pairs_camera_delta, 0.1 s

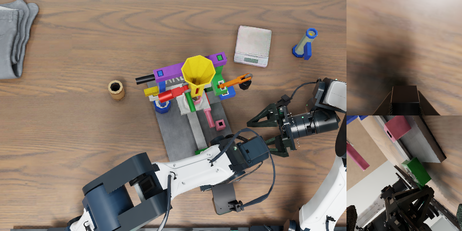R 215 54 878, -92 24 30, 38 71 59, 91. L 105 163 892, -1 31 95, -96 27 -10, 18. Camera 925, 0 -33 -95

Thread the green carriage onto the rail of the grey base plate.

R: position x=+0 y=+0 z=+0 rotation rx=+0.0 ry=+0.0 rz=+0.1 | L: position x=-2 y=-10 z=+1 rotation rx=+0.4 ry=-0.2 rz=-0.4 grip=-18
